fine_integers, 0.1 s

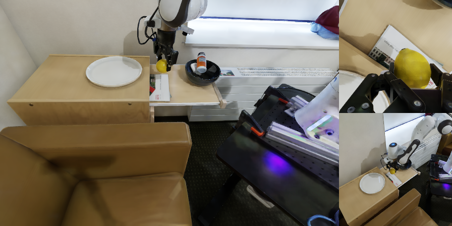R 602 148 257, 2 2 -100, -100 7 -2, 61. Camera 107 619 654, 47 -51 -72, -69 -72 6
60235,14768,25688,-21167,22790,-23,6092

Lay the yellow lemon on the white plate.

59074,14150,26582,-21384,23001,-57,2070
